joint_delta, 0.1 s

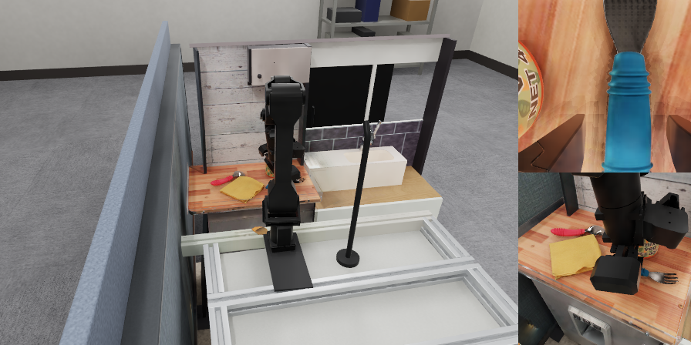R joints -7 94 49 -38 7 70, 280 -57 24, 11 -14 -98, -97 -22 -8, 37. Camera -715 174 677, 84 -14 -52, -16 -99 0

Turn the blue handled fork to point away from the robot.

R499509494513501500499
